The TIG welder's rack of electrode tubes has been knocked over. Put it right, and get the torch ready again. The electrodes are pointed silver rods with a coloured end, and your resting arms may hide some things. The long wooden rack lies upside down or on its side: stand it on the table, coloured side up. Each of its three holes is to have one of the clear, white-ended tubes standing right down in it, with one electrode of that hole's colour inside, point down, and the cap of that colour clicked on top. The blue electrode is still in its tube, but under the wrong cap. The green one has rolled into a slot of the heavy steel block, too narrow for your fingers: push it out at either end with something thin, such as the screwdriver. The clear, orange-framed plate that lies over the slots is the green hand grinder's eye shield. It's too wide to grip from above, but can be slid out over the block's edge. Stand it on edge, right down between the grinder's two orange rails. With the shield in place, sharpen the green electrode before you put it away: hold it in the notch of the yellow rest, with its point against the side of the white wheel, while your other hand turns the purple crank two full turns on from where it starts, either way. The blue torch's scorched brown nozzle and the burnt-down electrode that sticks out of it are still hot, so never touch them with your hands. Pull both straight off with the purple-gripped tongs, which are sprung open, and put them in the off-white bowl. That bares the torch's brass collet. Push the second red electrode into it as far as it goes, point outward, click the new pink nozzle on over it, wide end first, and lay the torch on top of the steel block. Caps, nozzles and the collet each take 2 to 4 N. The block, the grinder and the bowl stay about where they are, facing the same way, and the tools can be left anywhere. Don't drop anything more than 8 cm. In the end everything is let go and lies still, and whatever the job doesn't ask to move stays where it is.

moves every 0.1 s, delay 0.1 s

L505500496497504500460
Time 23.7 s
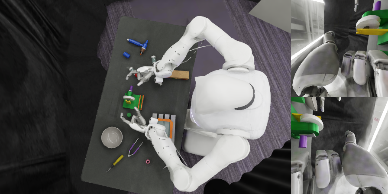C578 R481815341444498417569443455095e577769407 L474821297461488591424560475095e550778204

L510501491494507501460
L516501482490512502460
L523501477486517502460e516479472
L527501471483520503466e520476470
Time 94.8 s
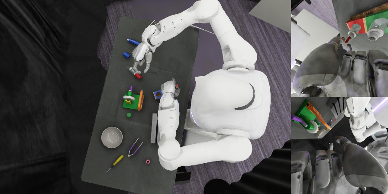C578 R495792350511562423599500514020e579739414 L548830342544584532446497584017e527751236

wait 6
L500491500500500500507
L500482500500500500507
L495479495499499501500
L491479491499499502500
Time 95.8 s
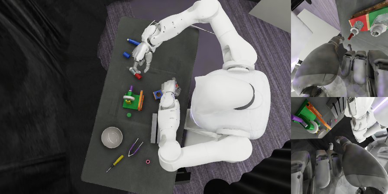C578 R495792350511562423599500514020e579739414 L548825341544584532446497584023e528748234

L480489479497499505500
L472499467494498507500
L466503460493497508500
L463504456493497509500
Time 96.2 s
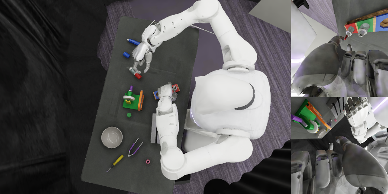C578 R495792350511562423599500514020e579739414 L539821330536589527444497583023e530741225

L462505454493498509500
L461505454493498509500
L461505454493497509500
L462505454493497509500
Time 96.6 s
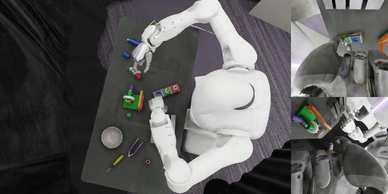C578 R495792350511562423599500514020e579739414 L522824310523596518442498581023e535735214

L462506454492497509500
L462506454492497509500
L462505454493497509500
L462505454493497508500
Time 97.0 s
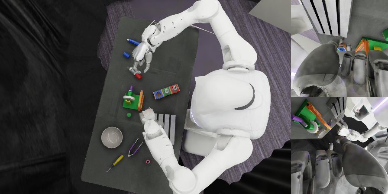C578 R495792350511562423599500514020e579739414 L506827289508599507439499579023e540732207

L462505454493498508500
L463505455493498509500
L463505455493497509500
L462505454493497509500
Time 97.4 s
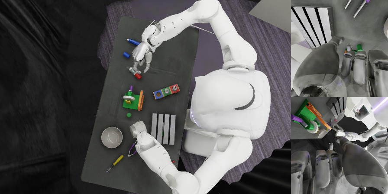C578 R495792350511562423599500514020e579739414 L489830269495600496436500577023e543732203

L462505454493497509500
L463506455492498509500
L463506455492498509500
L463506455493498509500
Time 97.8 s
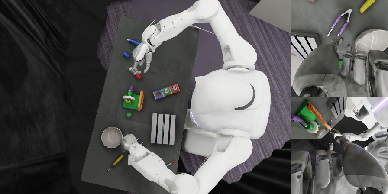C578 R495792350511562423599500514020e579739414 L472832248481597484433499574023e543733202

L465506456493498509500
L466506458493497508500
L470506464494498507500
L475506470495499506500
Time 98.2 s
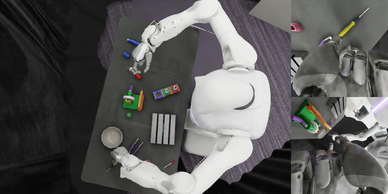C578 R495792350511562423599500514020e579739414 L456835229470592473430498572023e541737204

L482511479497499504500
L489516488498499502500
L495515496
L499512501
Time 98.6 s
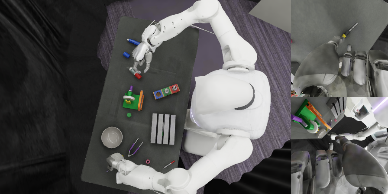C578 R495792350511562423599500514020e579739414 L450840220466588468429498571023e538743207

L499506501
hold
hold
hold
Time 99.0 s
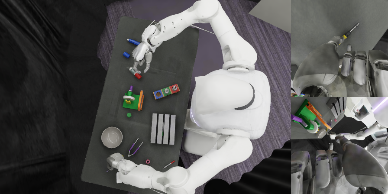C578 R495792350511562423599500514020e579739414 L449842220466588468429498571023e537745208

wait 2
L500508501
L501517501
L501518500
L501516500
L501511501
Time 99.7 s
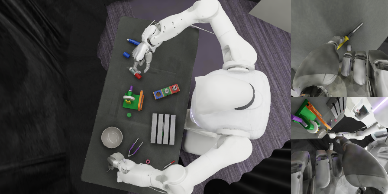C578 R495792350511562423599500514020e579739414 L449848220466588468429498571023e536749210

L500506500
L499503500
L500503500
L500503500
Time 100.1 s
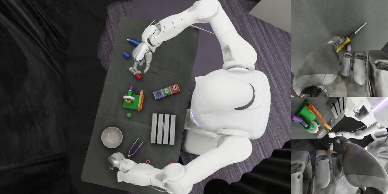C578 R495792350511562423599500514020e579739414 L450851220466588468429498571023e536751211

L500503500
hold
hold
hold
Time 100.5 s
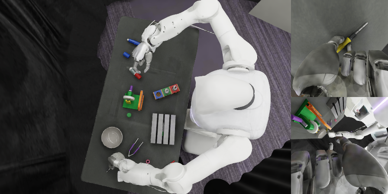C578 R495792350511562423599500514020e579739414 L450852220466588468429498571024e536752211

hold
L500500501500500501493
L500500500500500501493
L500500499500500500487
L500501499500500500489
L500501499500500500494
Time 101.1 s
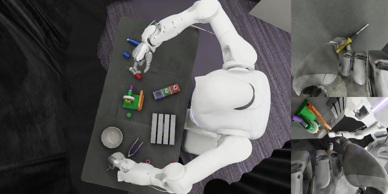C578 R495792350511562423599500514020e579739414 L449852220465588469429497571010e536752211

L500501499499500500495
L501502500499500500495
hold
hold
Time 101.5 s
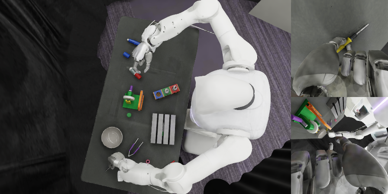C578 R495792350511562423599500514020e579739414 L449852220464588468429497571010e536752211

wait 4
L501493499
L501485499
L505479504502500498494
L511478511504499495494
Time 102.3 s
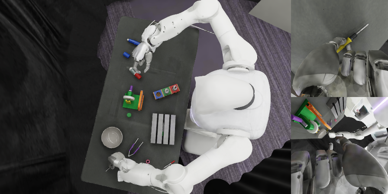C578 R495792350511562423599500514020e579739414 L450849221466589469430498571010e537749209

L522480521506498491494
L532483531508498488494
L535482535510498486494
L537482537510497485494
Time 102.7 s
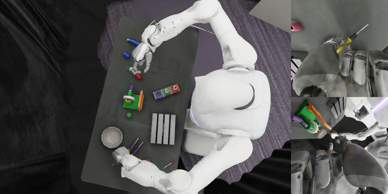C578 R495792350511562423599500514020e579739414 L462841232481596478428502569010e540740205

L538483537510497485494
L538482537511498485494
L538482537510498485494
L537483537510497485494
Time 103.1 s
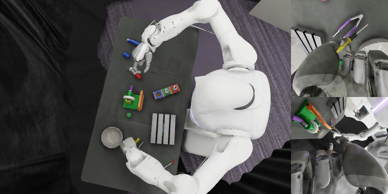C578 R495792350511562423599500514020e579739414 L480834249506600493427509568010e543736201

L538483538510497485494
L538483538510498485494
L538483537511498485494
L538484537510497485494
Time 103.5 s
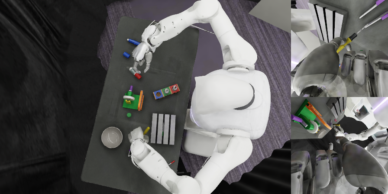C578 R495792350511562423599500514020e579739414 L497827266529595509427516567010e545734199

L538484537510497485494
L538484538510498485494
L536485535509498486494
L533487532509498487494
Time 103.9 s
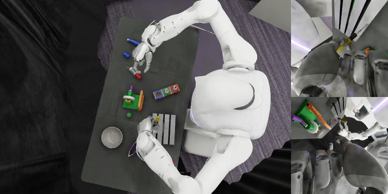C578 R495792350511562423599500514020e579739414 L515820283550583524430523567010e545736199

L527490527507498489494
L522493523506498491494
L515501515504499495494
L509509509502500497494
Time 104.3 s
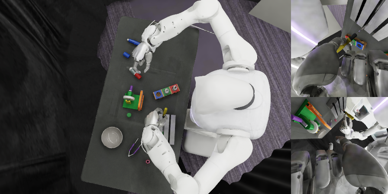C578 R495792350511562423599500514020e579739414 L526816294561572534432527568010e544738200

L504511505
L500511502
L499506500
hold
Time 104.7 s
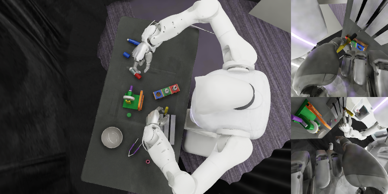C578 R495792350511562423599500514020e579739414 L528821296563570534432527568010e542740202

hold
hold
L499503500500499499494
L499507499500498497494
L500508500
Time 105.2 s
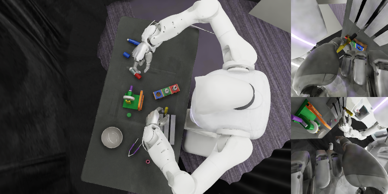C578 R495792350511562423599500514020e579739414 L528822296563569535432528568010e542741202

L500507500
L500508500
L500510499
L499506493
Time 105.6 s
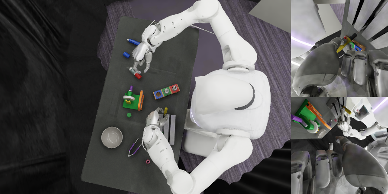C578 R495792350511562423599500514020e579739414 L528826295564568535432529567010e541743203

L499502488
L498500486
L498500485e509504488
L498500485e510505488
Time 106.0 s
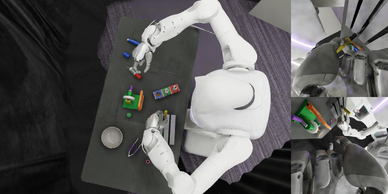C578 R495792350511562423599500514020e579739414 L527827291564568535432529568010e543743200

L499500486
L499500486
L498500485
L498500485
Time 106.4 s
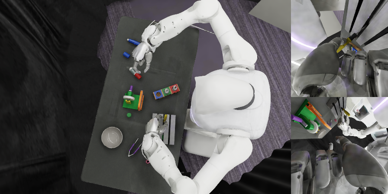C578 R495792350511562423599500514020e579739414 L527827284564568535432529568010e546744196

L498500485
L498500485
L498500486e510505491
L498500486e510506491
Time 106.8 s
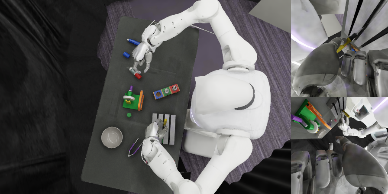C578 R495792350511562423599500514020e579739414 L527827278564568535432529568010e549744193

L498500485
L498500487
L498500489
L499500494
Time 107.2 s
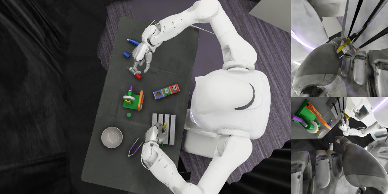C578 R495792350511562423599500514020e579739414 L526827272564568535432529568010e553745190

L499500498
hold
hold
L499500498
L499500497
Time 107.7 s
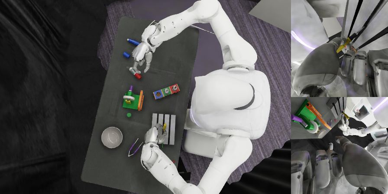C578 R495792350511562423599500514020e579739414 L526827272564568535432529568010e553745190

L499500496
L499500495
L499500497
hold
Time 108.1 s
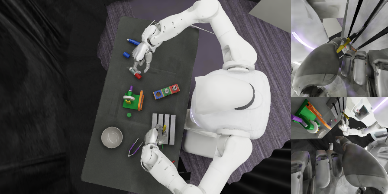C578 R495792350511562423599500514020e579739414 L526827270564568535432529568010e554745189

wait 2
L500492503
L500483505
L498477505500500501494
L497475505499500503494
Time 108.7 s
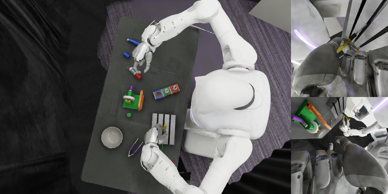C578 R495792350511562423599500514020e579739414 L526822271564568535432529568010e555743188

L488483504494501510494
L480491503490502515494
L473496504487503521494
L468499504484503525494
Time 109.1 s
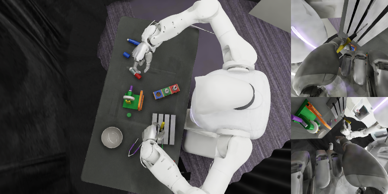C578 R495792350511562423599500514020e579739414 L519816272551582525429524566010e556740188

L467499505484503526494
L466499505484503527494e489492510
L466502505484503527494e487494513
L468506504483503526494
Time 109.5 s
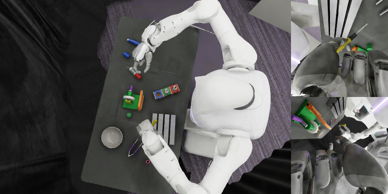C578 R495792350511562423599500514020e579739414 L503816274513599500424510565010e552735193

L469523504484503524494
L471541504485503523494
L478546504488503519494
L483546504490502514494
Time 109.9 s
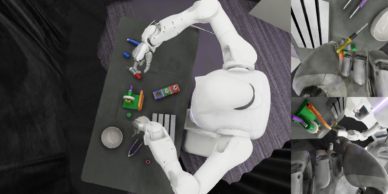C578 R495792350511562423599500514020e579739414 L489828275476594477426498567010e542736203

L490540503494501509494
L495533503497502505494
L498523501498501503494
L501515502
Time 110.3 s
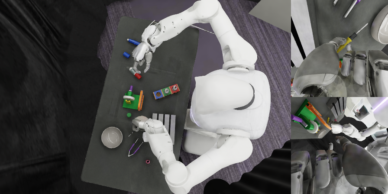C578 R495792350511562423599500514020e579739414 L485844275464588469427494568010e535744212

L501507501
L501502501e502506497
Le502505496
hold
